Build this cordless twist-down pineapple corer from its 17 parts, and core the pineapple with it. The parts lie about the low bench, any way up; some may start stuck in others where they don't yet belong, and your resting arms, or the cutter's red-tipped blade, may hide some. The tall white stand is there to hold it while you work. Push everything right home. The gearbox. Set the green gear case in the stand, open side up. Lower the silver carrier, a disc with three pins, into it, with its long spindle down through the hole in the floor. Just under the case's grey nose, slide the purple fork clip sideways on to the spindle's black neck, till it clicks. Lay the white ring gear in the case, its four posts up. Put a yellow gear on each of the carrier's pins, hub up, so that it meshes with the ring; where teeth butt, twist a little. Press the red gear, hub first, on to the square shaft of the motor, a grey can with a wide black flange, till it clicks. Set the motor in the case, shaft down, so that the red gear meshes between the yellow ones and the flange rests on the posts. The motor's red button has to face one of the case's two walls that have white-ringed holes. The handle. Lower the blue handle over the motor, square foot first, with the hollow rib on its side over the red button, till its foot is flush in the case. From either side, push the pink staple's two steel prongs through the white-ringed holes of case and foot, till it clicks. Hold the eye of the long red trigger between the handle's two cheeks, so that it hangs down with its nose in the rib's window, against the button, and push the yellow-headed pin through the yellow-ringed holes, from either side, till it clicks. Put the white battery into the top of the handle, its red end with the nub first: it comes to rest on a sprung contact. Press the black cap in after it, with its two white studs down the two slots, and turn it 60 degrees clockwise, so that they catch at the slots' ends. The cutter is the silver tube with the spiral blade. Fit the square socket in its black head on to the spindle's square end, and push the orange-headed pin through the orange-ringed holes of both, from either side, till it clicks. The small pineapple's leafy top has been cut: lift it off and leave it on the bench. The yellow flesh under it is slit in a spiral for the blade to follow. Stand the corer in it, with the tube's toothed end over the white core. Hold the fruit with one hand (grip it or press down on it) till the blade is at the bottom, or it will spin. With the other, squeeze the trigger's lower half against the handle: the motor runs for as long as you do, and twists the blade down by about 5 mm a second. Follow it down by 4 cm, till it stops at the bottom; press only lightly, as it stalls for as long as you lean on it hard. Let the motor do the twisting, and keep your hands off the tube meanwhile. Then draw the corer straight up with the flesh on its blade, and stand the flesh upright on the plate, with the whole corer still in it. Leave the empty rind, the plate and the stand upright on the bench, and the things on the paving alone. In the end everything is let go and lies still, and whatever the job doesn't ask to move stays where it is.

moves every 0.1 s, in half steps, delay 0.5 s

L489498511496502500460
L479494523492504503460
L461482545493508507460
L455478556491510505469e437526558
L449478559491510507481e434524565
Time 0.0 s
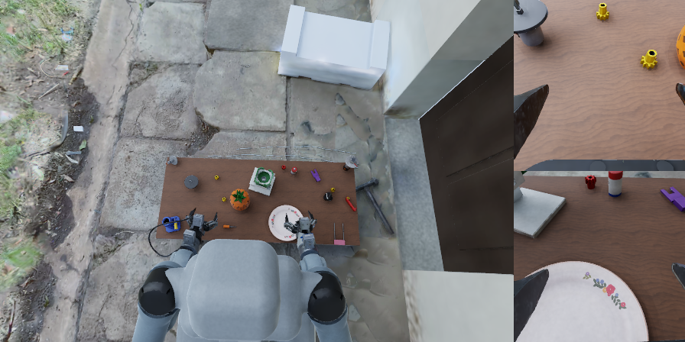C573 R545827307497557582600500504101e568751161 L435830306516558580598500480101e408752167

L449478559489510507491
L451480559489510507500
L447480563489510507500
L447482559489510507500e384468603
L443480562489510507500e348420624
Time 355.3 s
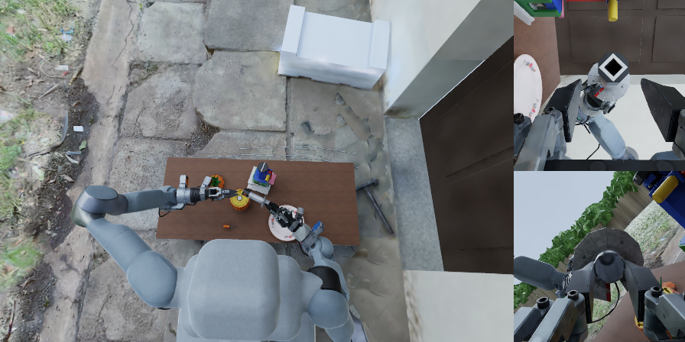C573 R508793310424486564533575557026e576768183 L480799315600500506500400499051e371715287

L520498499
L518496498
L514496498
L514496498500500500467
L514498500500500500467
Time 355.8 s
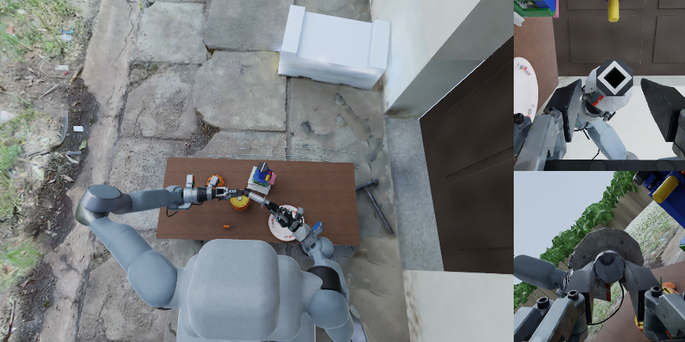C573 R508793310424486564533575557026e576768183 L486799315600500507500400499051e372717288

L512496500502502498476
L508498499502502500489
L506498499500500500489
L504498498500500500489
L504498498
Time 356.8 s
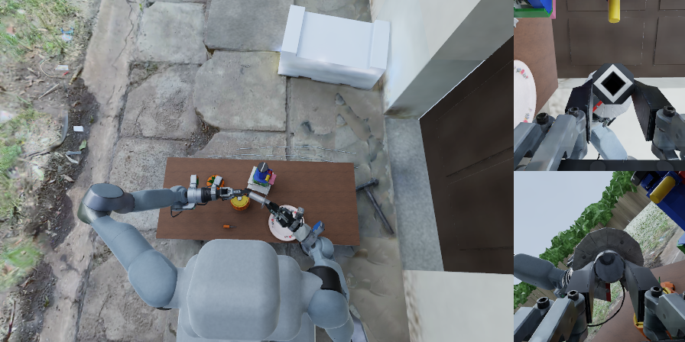C573 R508793310425486564534575556026e576768183 L489798316600500507500400499030e374718289

L504498500
L504498498
L504498498
L504498498
L504498498
R500498498500500500517 L504498498
R500498498500500500517 L504498500
R500500500500500500513 L504498500
R506508501
R506508501
R506508503
R508510503
R510510501
R510510501
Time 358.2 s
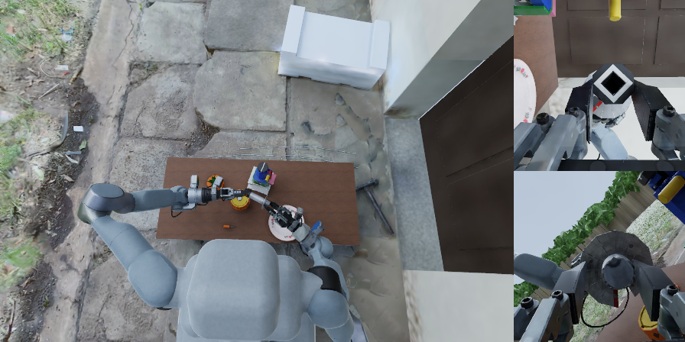C573 R507792309424485563533575557041e576767182 L490799315600500507500400499030e374718289

R525514489e476500485
R538516481e475496477
R540518483
R534518486
R529516486
R527514491e489498489
R523514493e487500492
R524514495
R523514493
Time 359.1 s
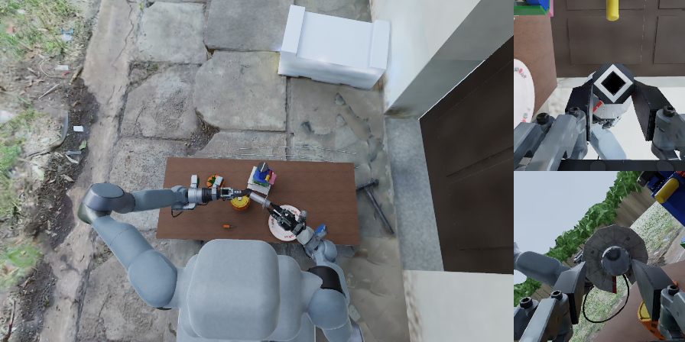C573 R512793305424484563532575558041e573767179 L490798315600500507500400499030e374718289

R523514493
R520512496
R516512500
R512510500
R512510502
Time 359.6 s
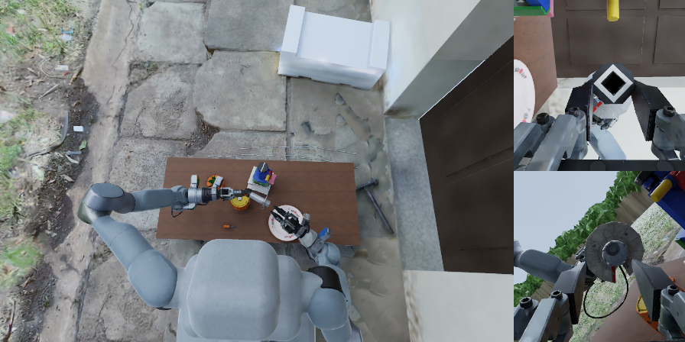C573 R515794302424484563532575558041e572766178 L490798315600500507500400499030e374718289

R512508502
R510508503
R510508503
R510508503
R510508503
R510508503
R508508501
R506506499
R504504500
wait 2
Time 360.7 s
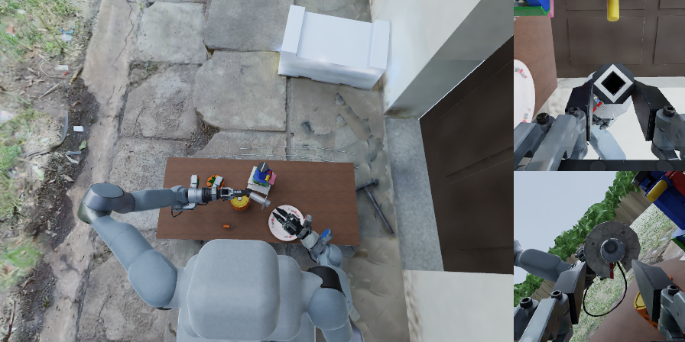C573 R517794302424485563533575557041e573765177 L490798315600500507500400499030e374718289

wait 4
L496500500511506511490
L494500499523512519490
L492492503529514521490
L494494501527514523490
L494494501527514523490
L496492499527514523490e484464484
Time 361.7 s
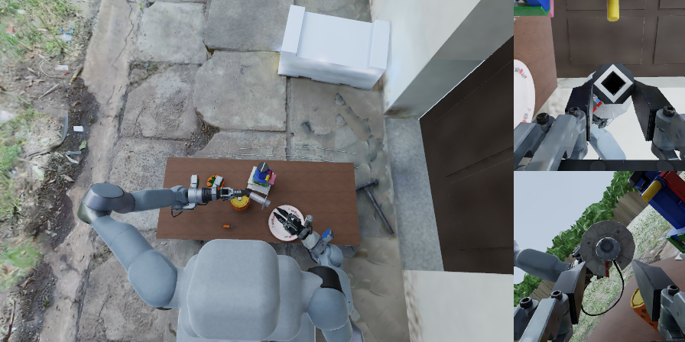C573 R518795302424486564533575557041e573765177 L489799315600503505504400496030e373716289

L494492499527514523490e482466482
L496488499527514521490
L498488500529514521490
L496492499527514523490
L496492497527514523490
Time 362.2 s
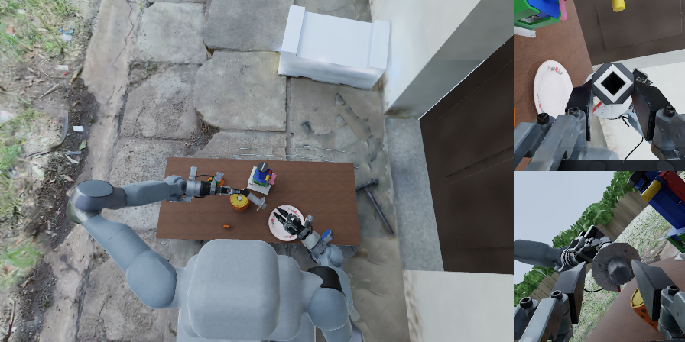C573 R518795302424486564533575557041e573765177 L485800317597525496523408470030e371706287

L496492497527516523490
L495494495527516523490
L495494495527514523490e492478485
L495492495525514523490e490482485
L498490496527514521490
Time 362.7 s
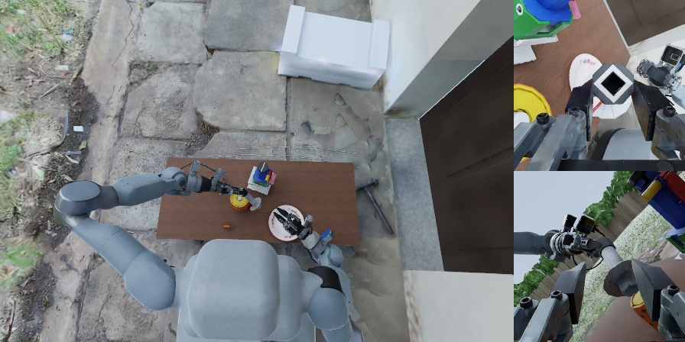C573 R518795302424486564533575557041e573765177 L482799319588546494536425445030e368697284

L500488498529516521490
L497492494527516523490
L497494494525516523490
L497496492525516523490
L495496495527514525490
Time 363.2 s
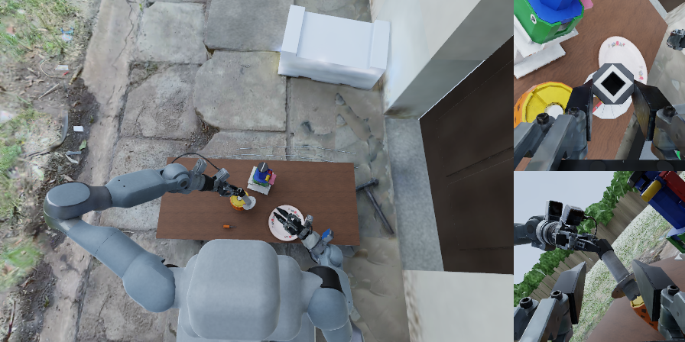C573 R518795302424486564533575557041e573765177 L479798321575566498542450424030e367690282

L495496493527516523490
L497496490525516523490
L493498493525514525490
L499498490516510514490
L503498490504506503490
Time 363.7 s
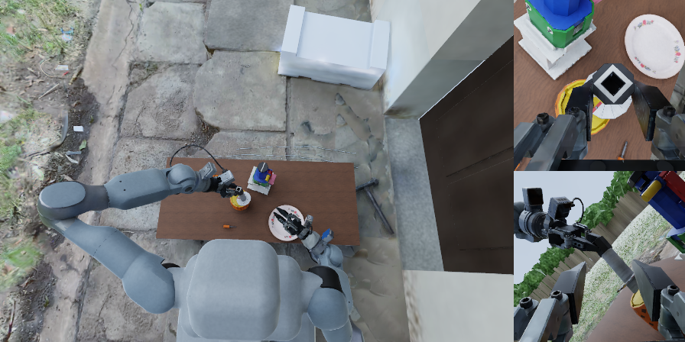C573 R518795302424486564533575557041e573765177 L476796324559580508540480410030e368684282

L500502496
hold
hold
L502502498498516500490
L501502496498532500490
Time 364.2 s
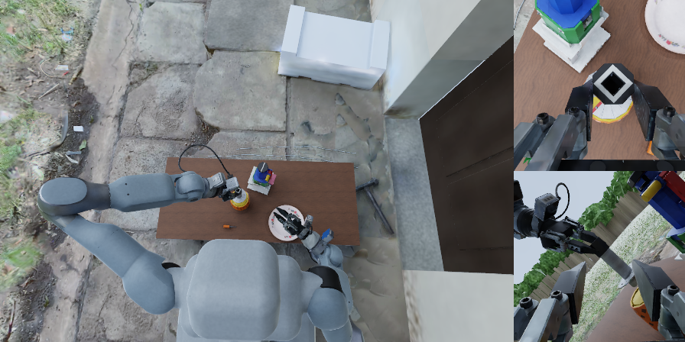C573 R518795302424486564533575557041e573765177 L475794323548586517532500405030e371679284

L495502507502536500490
L495502507502536500490
L495504507500536500490
L497502508500536502490
L495502509500536502490
L497502506500536500490
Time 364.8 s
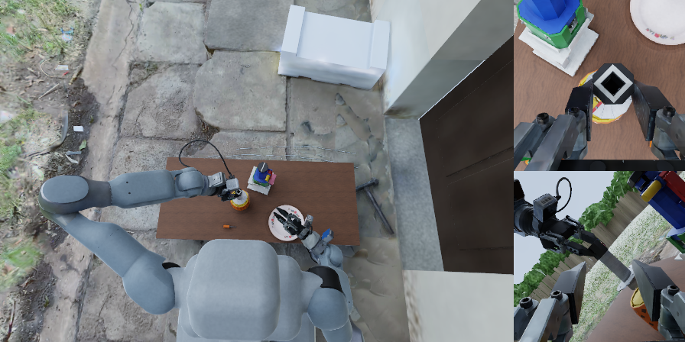C573 R518795302424486564533575557041e573765177 L476794323551586507513500401030e374677286

L495504507500536500490
L497506504500536500490
L497506504500536500490
L499504504500538500490e528514527
L501502506500538500490e528516529
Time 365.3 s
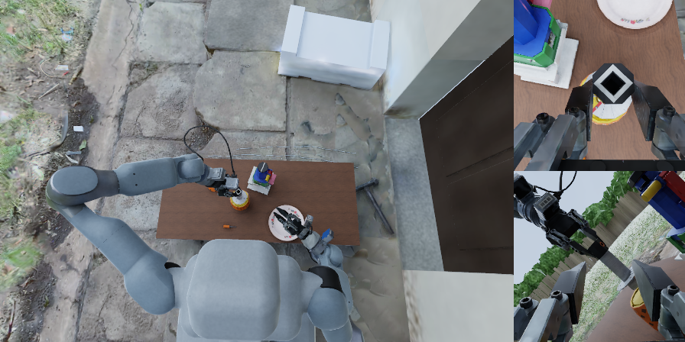C573 R518795302424486564533575557041e573765177 L478794324551585489479500402030e380674291

L505502505500536500490
L502502504500536500490
L500502504500538500490
L500504504500536500490
L502504504500536500490e531520524
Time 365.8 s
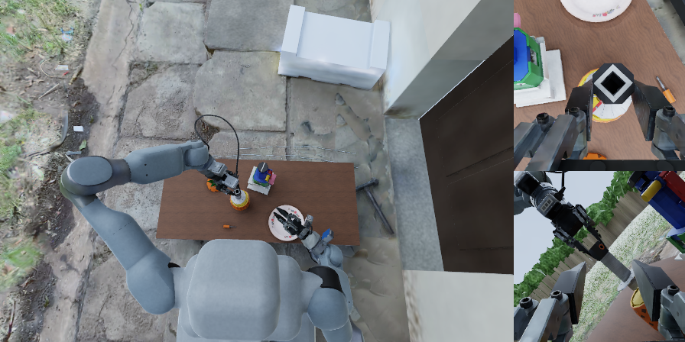C573 R518795302424486564533575557041e573765177 L479795324544585471446499416030e388674298

L502504504500538500490e529522525
L504502503500538498490
L504502503500536498490
L502502504500536498490
L502502502500522500490
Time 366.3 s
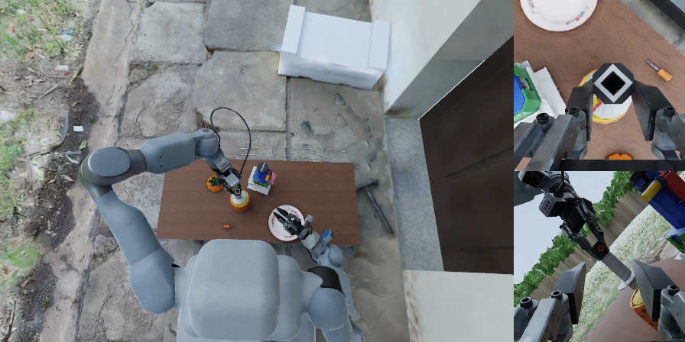C573 R518795302424486564533575557041e573765177 L480795324531585458421499439030e397677305

L504502501
hold
hold
hold
L502506500
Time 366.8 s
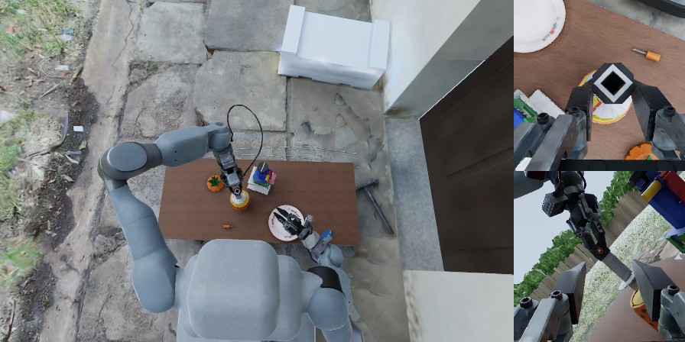C573 R518795302424486564533575557041e573765177 L482796324518585450406499465030e405680310

L502512500500500498490
L502512498
L500508498
L500506500
L500506500e490514499
L500508500e490516499
L502510500
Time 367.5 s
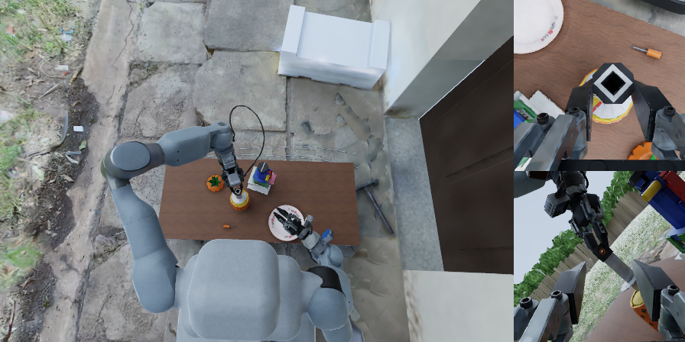C573 R518795302424486564533575557041e573765177 L482797324518585450406500465030e406681311

L500510500
L500510500
L500506500
hold
hold
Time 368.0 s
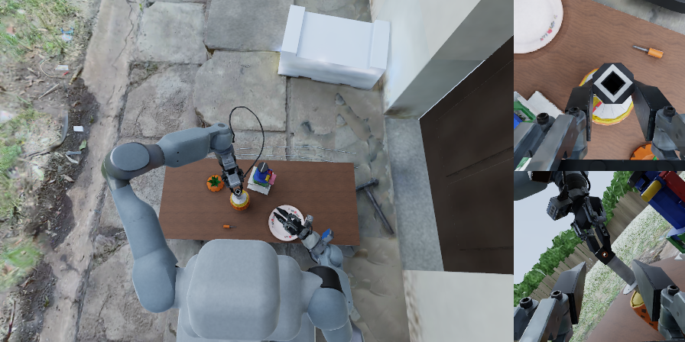C573 R518795302424486564533575557041e573765177 L482799323518585450406500466030e405684311

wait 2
L502506500
L500512500
L500510498
L500510500
L500512500
L500510500e492516499
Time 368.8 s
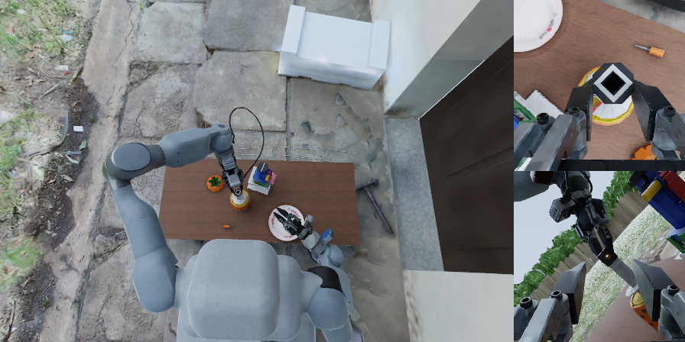C573 R518795302424486564533575557041e573765177 L482800324518585450406500465030e405685311

L500504500e490512499
hold
hold
hold
L500502500500498500517
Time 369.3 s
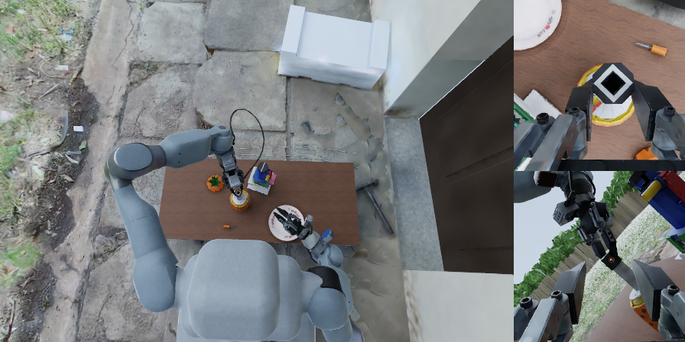C573 R518795302424486564533575557041e573765177 L482803323518585450406500466030e406686312

L500502500500500500517
L500500498500500500513
hold
hold
hold
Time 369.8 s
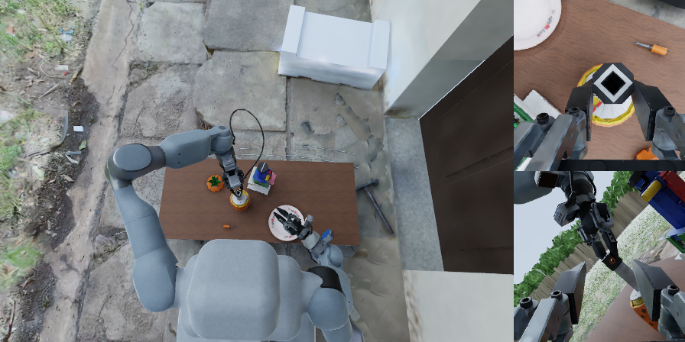C573 R518795302424486564533575557041e573765177 L482803324519585450406500465032e405688311

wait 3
L495482511
L492466519
L490452532
L490446535
L492458529
L495472521
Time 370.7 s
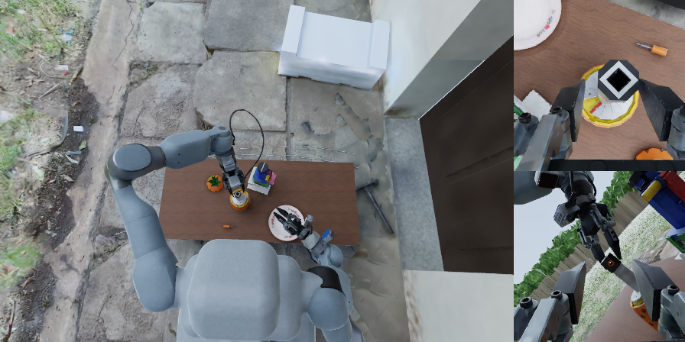C573 R518795302424486564533575557041e573765177 L482803323518585450406500465045e404687311

L497486508
L501494506
hold
hold
hold
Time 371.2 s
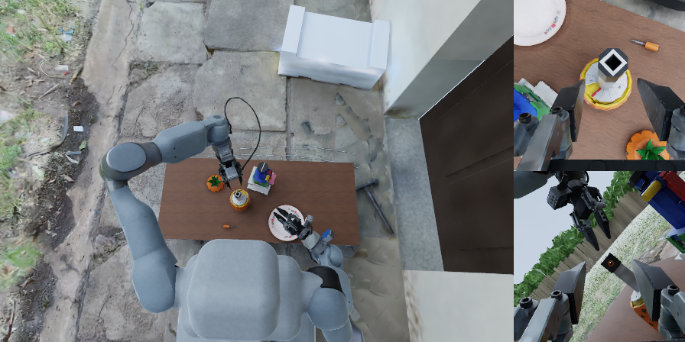C573 R518795302424486564533575557041e573765177 L480793329519585450406500465045e404683310

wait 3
L497496494502494502486
L496490486504490503486
L493480473507480509490
L491474463508472513500
L488468455508470515500
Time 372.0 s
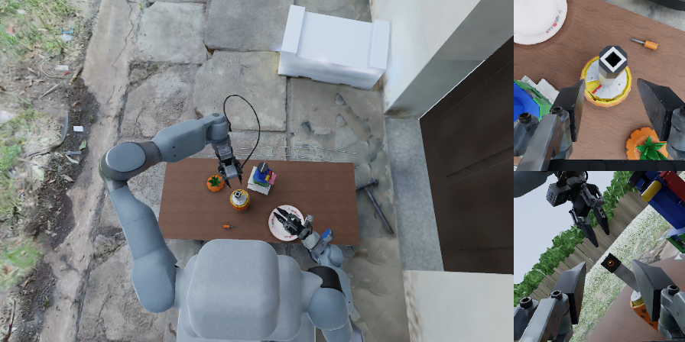C573 R518795302424486564533575557041e573765177 L479792330519585450406500465045e402681309

L488468453510468515500
L488466453510468513500
L488466451510468513500
L488478453510468515500
L490486453508470515500
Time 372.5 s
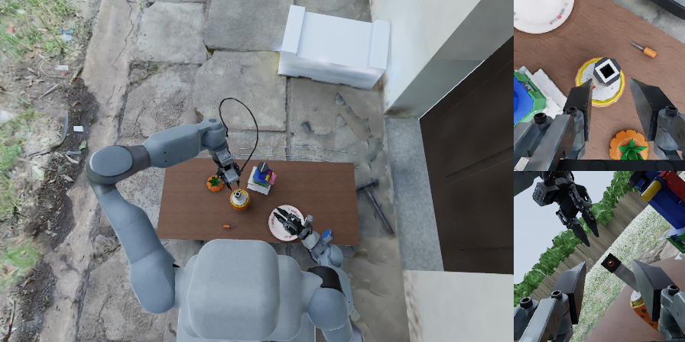C573 R518795302424486564533575557041e573765177 L478787326521589459414496449032e397676305

L488518453508470513500
L489544457510470513500
L486564455506476513500
L489570459503482510500
L489572463503482510500
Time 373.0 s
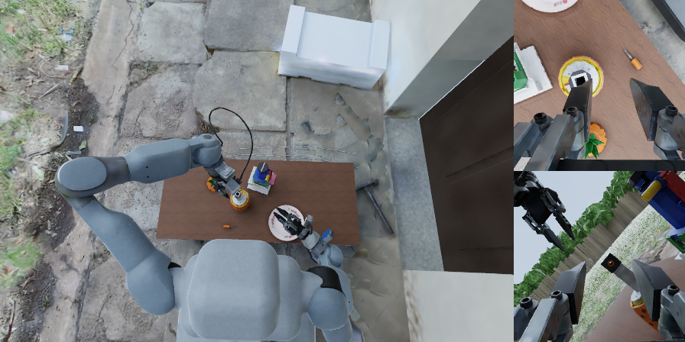C573 R518795302424486564533575557041e573765177 L474780317519594473435492424032e389666295

L489572463503480510500e524522529
L491574463503482510500e530522532
L486574466503482510500
L491546473499490506500
L493546473499488506500e529514525
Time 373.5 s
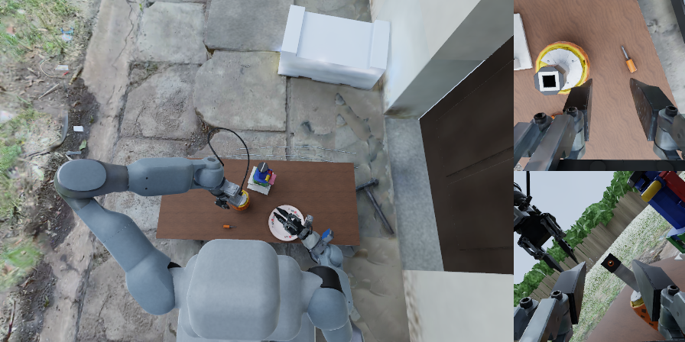C573 R518795302424486564533575557041e573765177 L470793309514598487458494410032e388669296

L493560479505482507500e555508533
L484574468505482511500
L487546475501490508500
L491542475499492506500e539514523
L492544483503488506500e545516525
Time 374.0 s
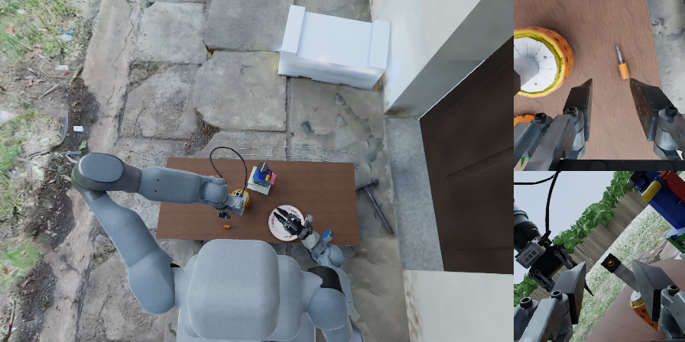C573 R518795302424486564533575557041e573765177 L469807303511599492472495404032e394676303

L487548479503490508500
L490540483503490506500
L492532487500492504500e540510517
L497522490e550488516
L490516499503498506500
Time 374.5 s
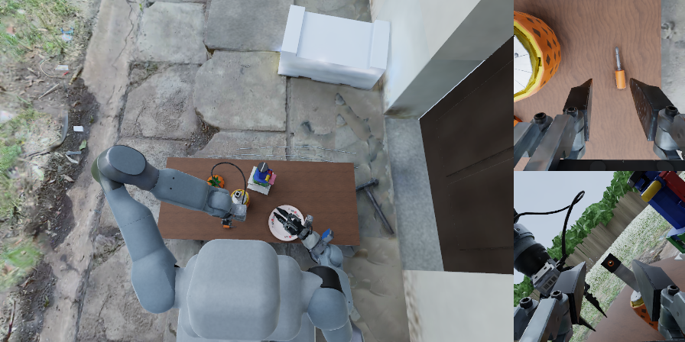C573 R518795302424486564533575557041e573765177 L468818298507600496484497401032e404679309

L490516499503496506500
L495516495502496502500e543492509
L497516494502496502500e552484510
L488514500502496504500
L492512499
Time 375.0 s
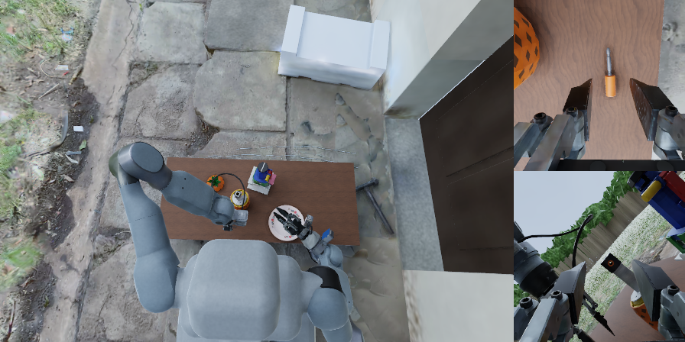C573 R518795302424486564533575557041e573765177 L466826295503600498491498400032e414682313

L494508497e519500504
L496504499e518494502
L492502503
L494502503
L496500502
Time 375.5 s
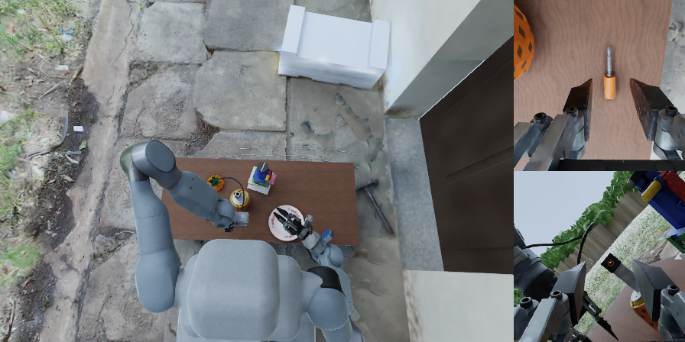C573 R518795302424486564533575557041e573765177 L466829294502600499495499400032e421682315

L496500502
L496500500
L496500500
L496500502
L496500502
L496500500
L496500500
L496500500
L496500500
L496512500
L496524500
L498536498
L500540500
L500536498
L498526500
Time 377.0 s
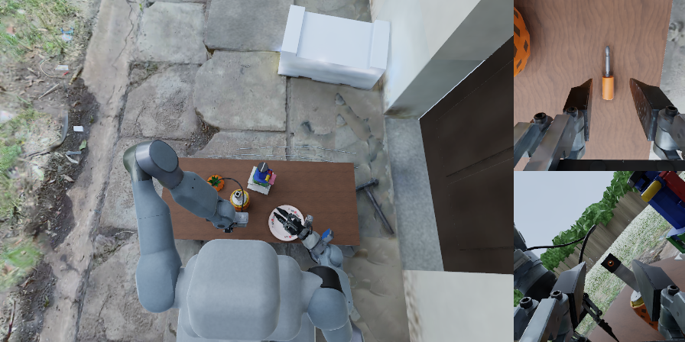C573 R518795302424486564533575557041e573765177 L466830293502600499495499400032e423683316

L498522498
L498520500
L498518498
L498518500500502502500
L498514498
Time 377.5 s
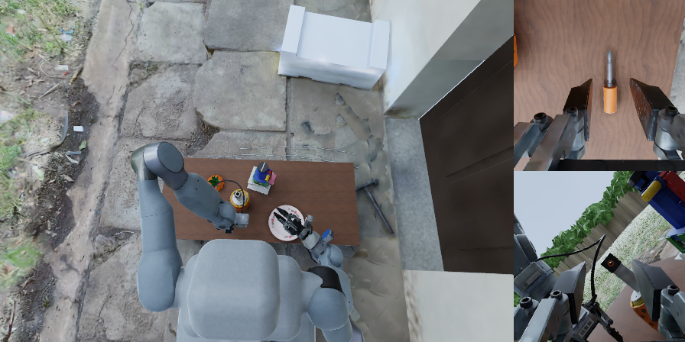C573 R518795302424486564533575557041e573765177 L466838293502600499495499400032e425689317

L498514498
L498514500
L498510500
L498506500e490510499
L498502498e490508499
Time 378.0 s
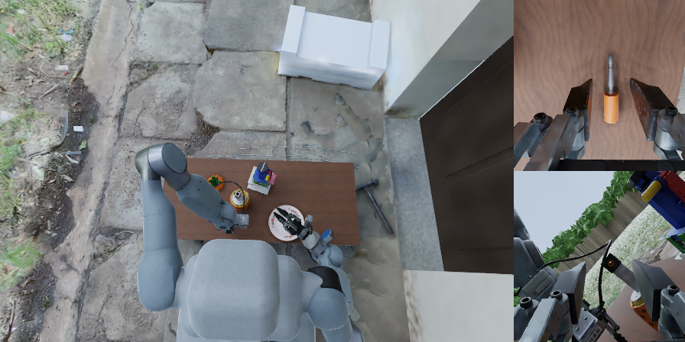C573 R518795302424486564533575557041e573765177 L466842293501600499495499400032e426693318

hold
hold
hold
hold
L502502498500500500469
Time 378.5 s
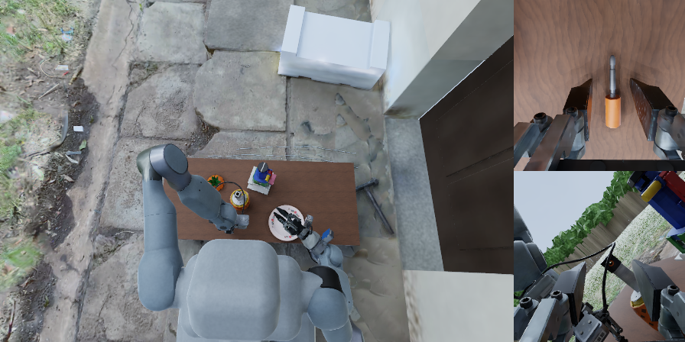C573 R518795302424486564533575557041e573765177 L465844293501600499495499400032e426695318

L500502498500500500469
L500500498500500500480
hold
hold
hold
hold
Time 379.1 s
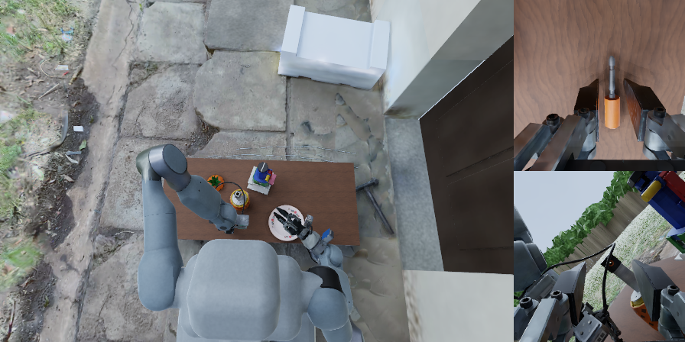C573 R518795302424486564533575557041e573765177 L465844293501600499495499400004e425695318

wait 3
R492498497503500494492 L500490500
R483496494505500489492 L500478502
R468490488507498477494 L502456504500498498498
R456488483510498468500 L502440502
R451478482514496466500 L504442503497490492498
R449478480514496466500 L507450505496482486498
R447478480514496464500 L505460509494476481498
R445478479514496464500 L507466505491472477498e436466472
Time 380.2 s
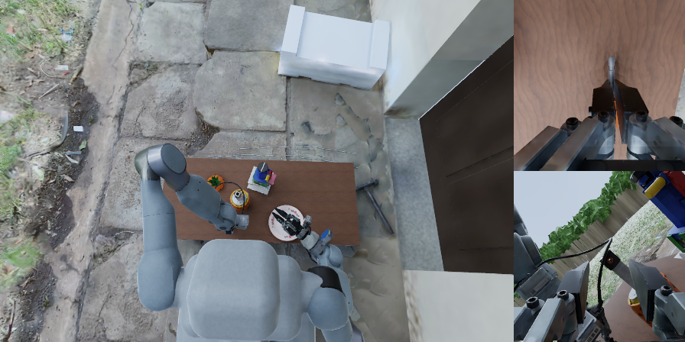C573 R514796301423491563540571558034e573763175 L465839293501600499495499400004e422691317

R447476480514496466500 L503470510493470479498e434472470
R447476480512496468500e482476472 L501470508493472479498
R458480483509498477500e479484476 L503470506491470477498
R470482490506500485500 L501470508491470479498
R485492494503500494500 L503470508493470479498
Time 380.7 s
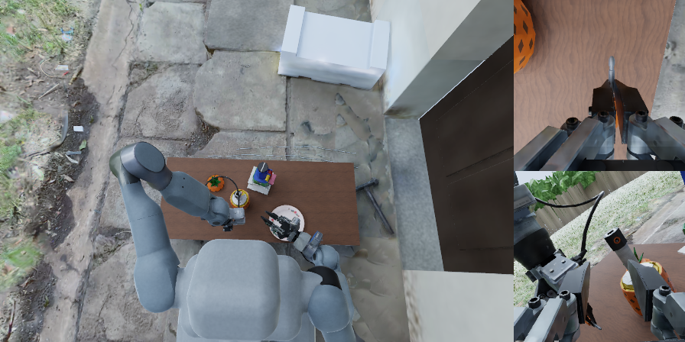C573 R502794297422511561559546566034e573757168 L467828294515599495512494401004e409682311

R492492499 L505470507493470477498
L505470505491470477498
L503470508491470479498
Re483504496 L505470507491472479498e430518438
Re483504496 L505470505493472477498e431524434
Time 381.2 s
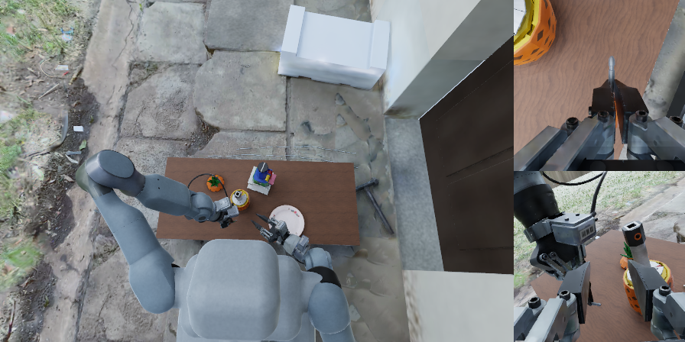C573 R494791293424522561565529570034e572753164 L467822295536593496535483408004e390679301

L507470507493470477498
L504470503491470477498
L507470507491470477498
L505470507491470477498
L505474505493472477498
